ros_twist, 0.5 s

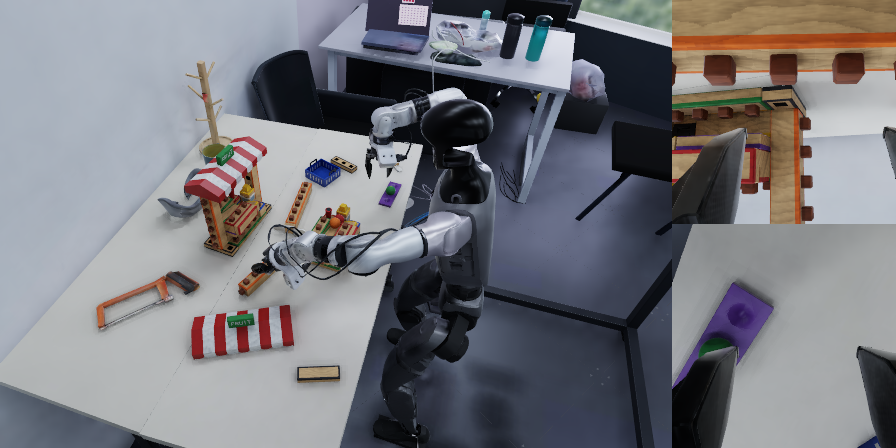R 233 -208 123, -3 17 -99, 89 45 5, 49. L 436 179 75, 68 -22 -70, 30 95 0, 57. Camera 13 864 972, 23 -68 -70, -95 -31 0

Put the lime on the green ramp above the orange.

right_twist: {linear: {x: -0.045, y: -0.111, z: -0.111}, angular: {x: 0.10, y: 0.09, z: -0.70}}
right_gripper: {position: 0.049}
left_twist: {linear: {x: 0.000, y: 0.000, z: 0.000}, angular: {x: 0.00, y: 0.00, z: 0.00}}
left_gripper: {position: 0.057}
